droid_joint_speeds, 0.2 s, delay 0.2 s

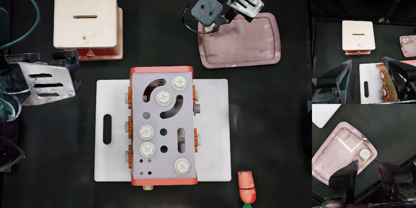R joints -45 19 -1 10 71 -99, 284 -132 104, -12 11 -99, 63 78 1, 31. L joints -6 -18 22 -132 -85 76, 133 181 279, 70 -10 -71, 1 -99 14, 61. Camera 1 4 698, 12 1 -99, 0 -100 -1

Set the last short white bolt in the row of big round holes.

[-0.08, 0.03, 0.09, 0.06, -0.11, 0.01, 0.50, 0.00, 0.00, 0.00, 0.00, 0.00, 0.00, 0.00]
